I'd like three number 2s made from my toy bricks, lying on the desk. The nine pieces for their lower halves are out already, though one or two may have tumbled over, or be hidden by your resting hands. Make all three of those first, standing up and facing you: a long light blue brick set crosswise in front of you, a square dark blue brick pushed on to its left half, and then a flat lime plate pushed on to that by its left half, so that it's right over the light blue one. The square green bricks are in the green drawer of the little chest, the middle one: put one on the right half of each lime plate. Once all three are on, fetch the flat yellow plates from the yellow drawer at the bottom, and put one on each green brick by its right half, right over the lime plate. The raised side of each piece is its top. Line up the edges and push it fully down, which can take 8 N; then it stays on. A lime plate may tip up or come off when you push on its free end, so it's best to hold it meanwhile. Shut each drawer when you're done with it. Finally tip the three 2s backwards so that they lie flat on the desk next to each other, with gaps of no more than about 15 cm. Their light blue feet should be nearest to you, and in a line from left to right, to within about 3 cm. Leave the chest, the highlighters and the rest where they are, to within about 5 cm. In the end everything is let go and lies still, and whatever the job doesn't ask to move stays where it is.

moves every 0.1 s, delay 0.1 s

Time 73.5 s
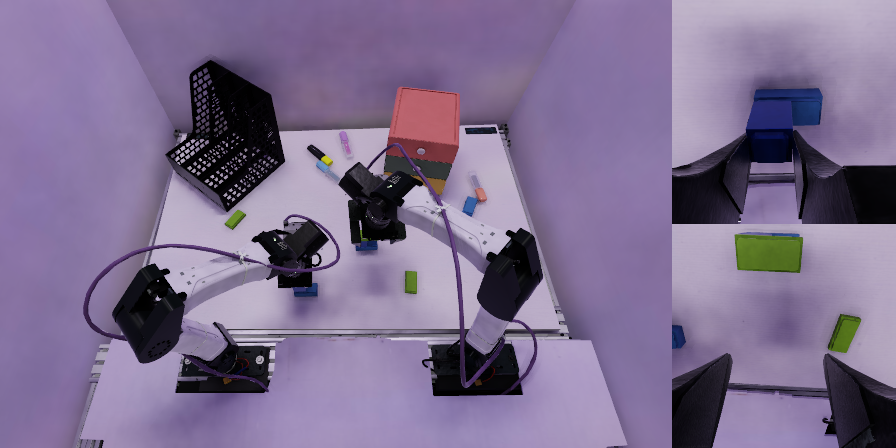C558 R520703362497594533600500508074 L471725344502594535600497501031

L498506498498500502490
L498507499498500502490
L498507499498500502490
L498506499498500502490
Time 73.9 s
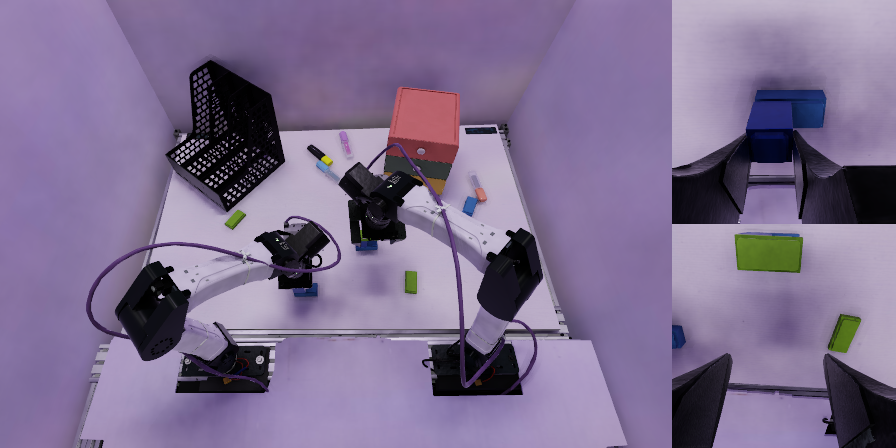C558 R520703362497594533600500508074 L471727344500594534600499502031

L499504499
L499503499
hold
hold
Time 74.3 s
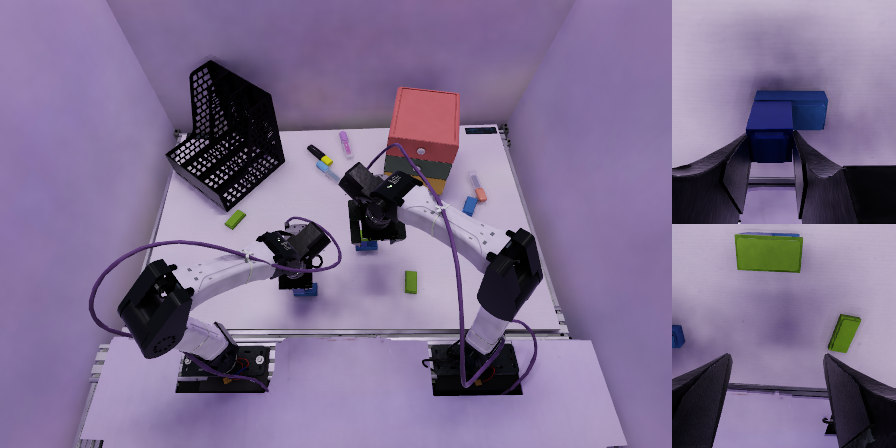C558 R520703362497594533600500508074 L471728344499594533600500502031

L496505496497501502490
L493508492496501504490
L489513487493501506490
L485517483491501507490
L485517483491501507490
L485515483491501507490
L485515483491501507490
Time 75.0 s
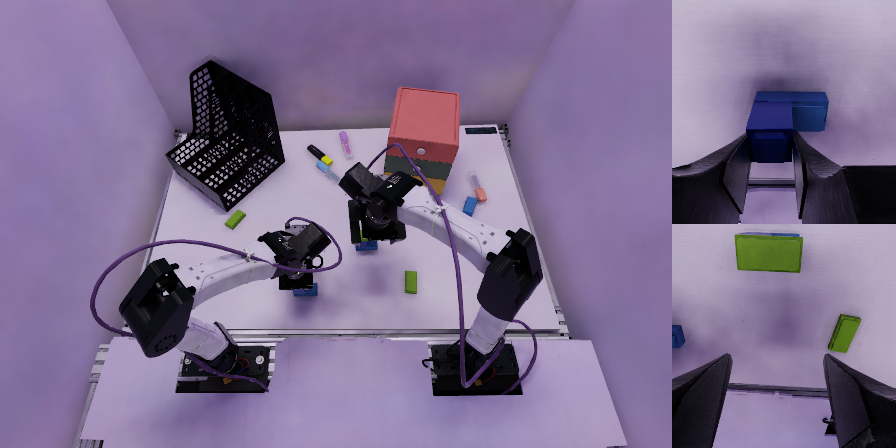C558 R520703362497594533600500508074 L471728344499594533600501502031

L485515483491501507490
L485515483491501507490
L492507491495501503490
L500498500500500500490
L499498499
L499498499
L499498499
L499498499
L499498499
L499498499
L499498499
L499498499
L499498499
L499498499
L499498499
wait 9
L501499501
L502499501
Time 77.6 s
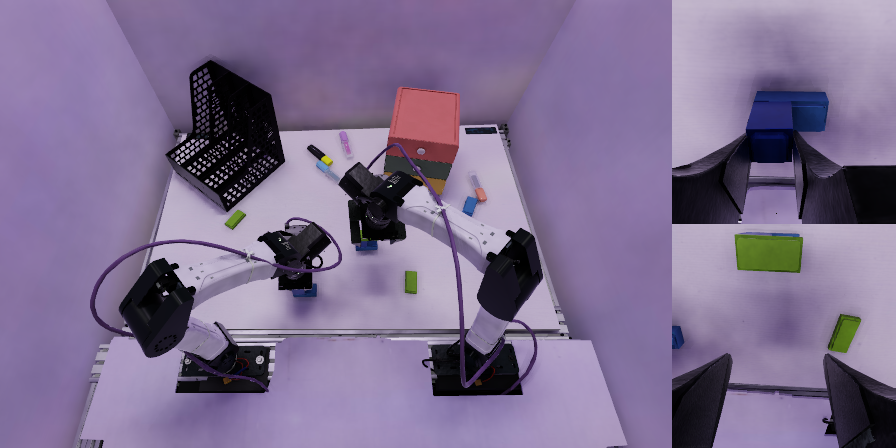C558 R520703362497594533600500508074 L470728344498595532600501502031

L501499501
hold
L501499501
hold
L501499501
R506504498500492500509 L501499501500501499514
R513507495499484500509 L501499501500501499514
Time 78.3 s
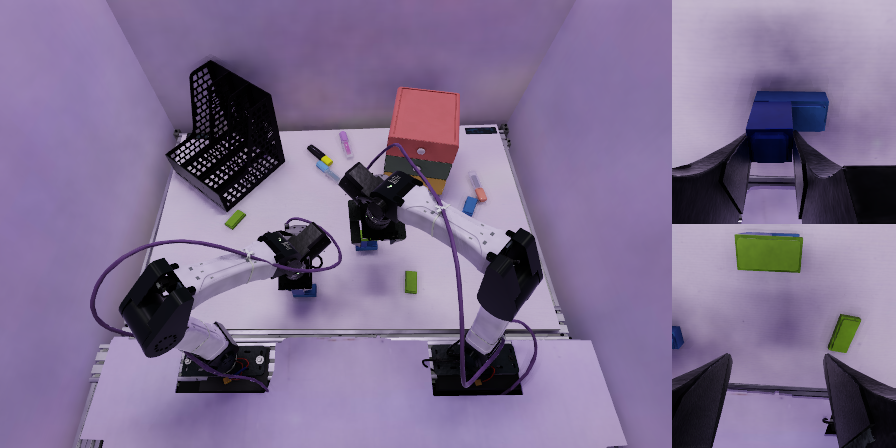C558 R520704362497594533600500509074 L470728344498595532600501502031

R518510492500476500507 L501499501500501499513
R519506491501472502500
R517501494503470504500 L501494501
R514501494503469504500 L502489500
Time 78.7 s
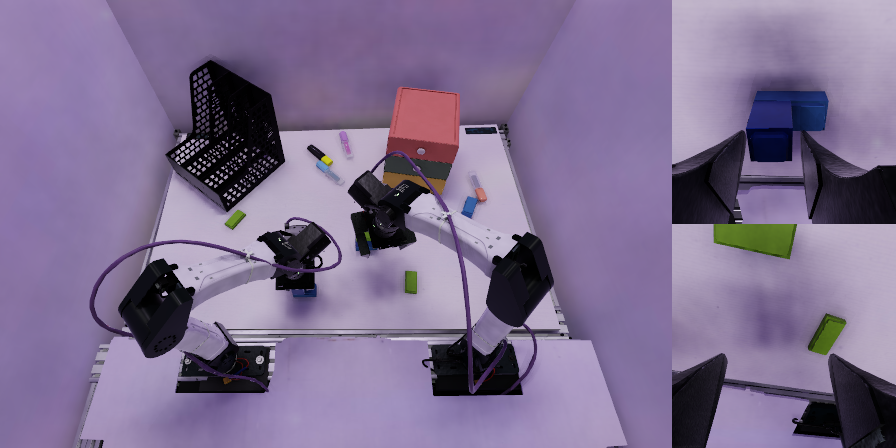C558 R526709358494596529596498527082 L470728344498595532600501502043

R514504494502468504500 L502484500
R514506494502468503500 L502481500
R515507493502467503500 L499480498
R514506493502467504500 L498480497
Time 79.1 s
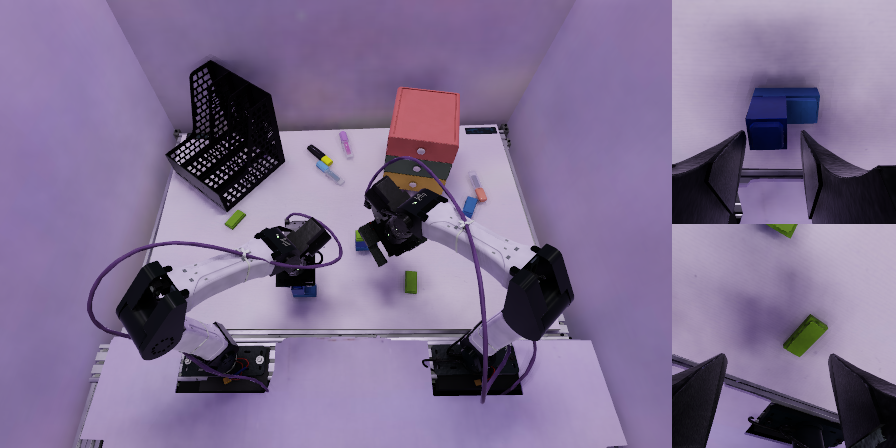C558 R532711356486596525585499552082 L471723345500594534600500501043

R514506492502467504500 L495475498498497501500
R514506492502467504500 L492471500498494501500
R513506492502468504500 L480474508498488501500
R512507492502468504500 L468480516498482502500
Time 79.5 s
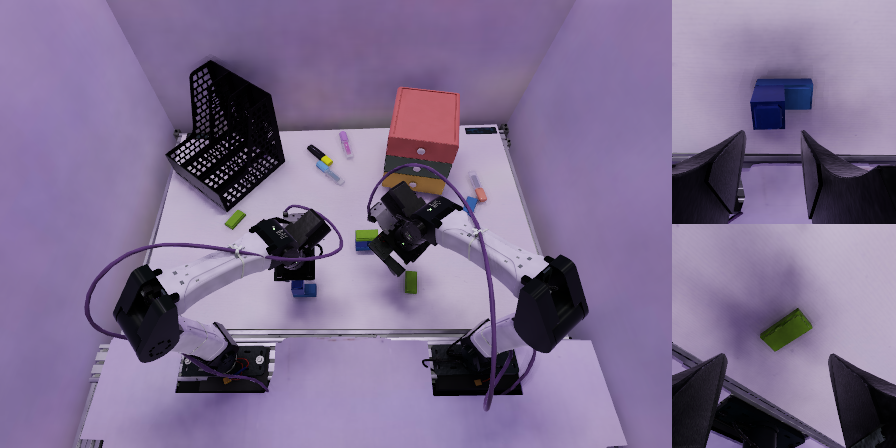C558 R538714353479596520567500574082 L471715345500594534600499502043

R508504494502474504500 L468490514497482502500
R507505494502475504500 L467493516497481502500
R508505493501475504500 L468493518498481501500
R508505493501478504500 L473494516499484500500
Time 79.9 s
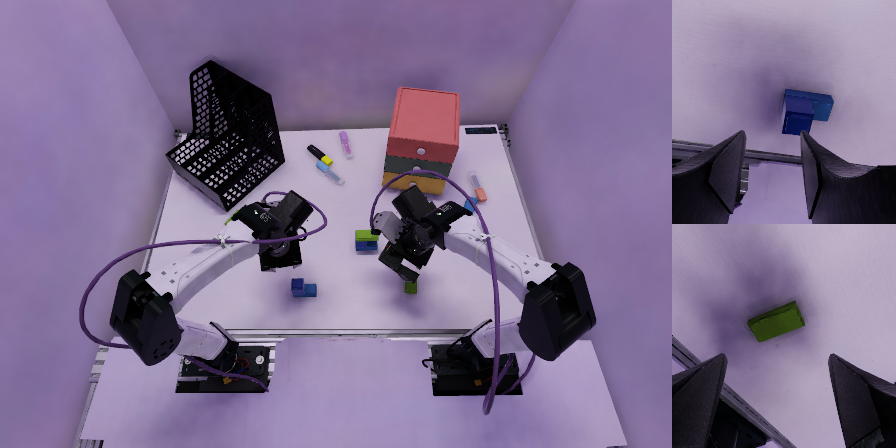C558 R542717351475596514548500588082 L462710351493594533598500519043

R509506492501477504500 L470494520499482500500
R510506490500475504500 L470495520498481500500
R508505490500478503500 L475495518498484500500
R507508491499480503500 L472496521498482500500
